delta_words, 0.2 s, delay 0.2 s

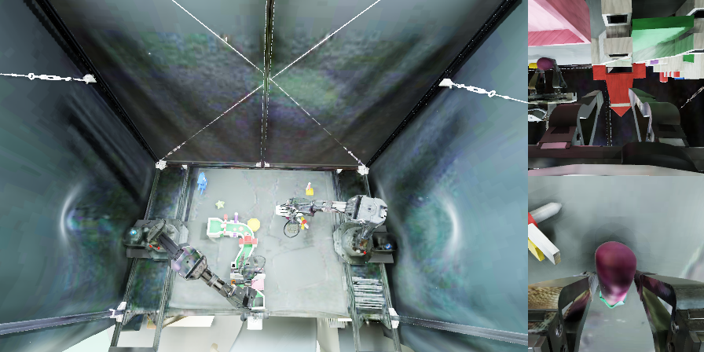R 162 1200 378, 0 100 8, -100 0 1, 32. L -43 1138 152, 1 30 95, -100 -4 3, 31. Camera 1226, 2 90 45, 100 -2 0

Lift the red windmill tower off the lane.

R tipaway 0 close 32 L left 1 up 5 away 24 tipaway 3 ccw 1 tipright 2 open 1
